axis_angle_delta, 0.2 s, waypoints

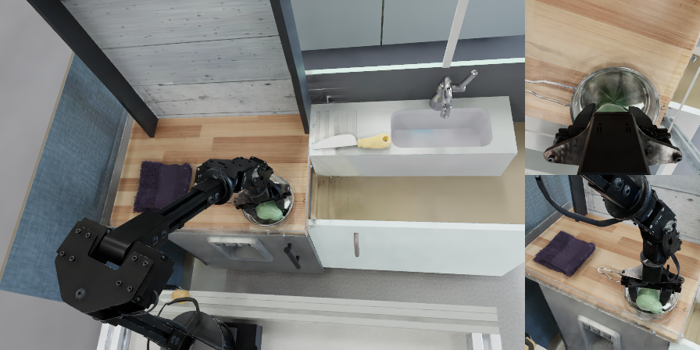R 239 -81 5, 1 0 -100, 28 -96 0, 41. Camera -4 -249 703, 39 23 -89, 9 -97 -22

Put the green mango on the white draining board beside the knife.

position: -0.1 0.1 4.2; rotation: -0.35 -0.67 0.65 0.1; gripper: 3.4
